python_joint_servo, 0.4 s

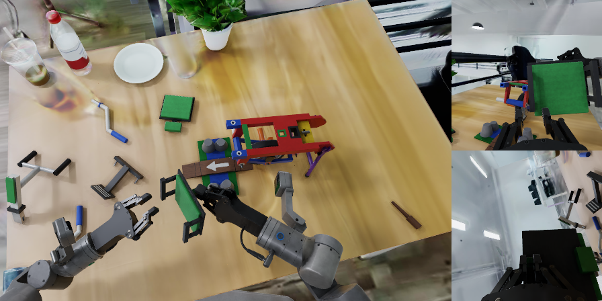R joints -9 19 -32 -111 120 29 -11, 336 96 230, 42 91 0, -23 11 -97, 10. L joints 21 55 29 -87 -71 -52 -53, 319 204 166, 59 -75 28, -80 -58 13, 29. Camera 123 25 878, 43 4 -90, 10 -100 0
right.servo_j([-0.149, 0.335, -0.553, -1.933, 2.097, 0.512, -0.195])
right.gripper.move(0.010)
left.servo_j([0.366, 0.963, 0.502, -1.512, -1.240, -0.908, -0.929])
left.gripper.move(0.029)

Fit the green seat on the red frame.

right.gripper.move(0.000)
left.servo_j([0.352, 0.915, 0.460, -1.545, -1.161, -0.843, -0.879])
left.gripper.move(0.030)
